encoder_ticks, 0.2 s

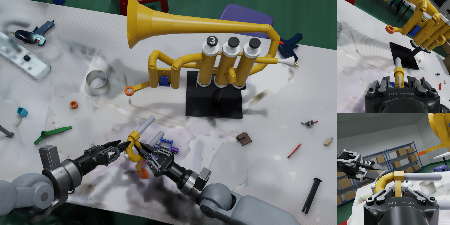R joints -38 64 -56 91 53 24 -2, 359 216 167, 40 91 7, 87 -35 -35, 14. L joints 75 24 26 -134 -119 -30 14, 344 254 212, 72 -45 -52, -9 -81 58, 44. Camera 95 58 1046, 41 9 -91, 21 -98 0
1618,2777,1407,3086,2655,2316,2020,14,2906,2323,2347,527,693,1707,2207,44

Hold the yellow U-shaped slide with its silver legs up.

1617,2792,1408,3063,2655,2337,2001,0,2888,2304,2352,530,703,1719,2189,44
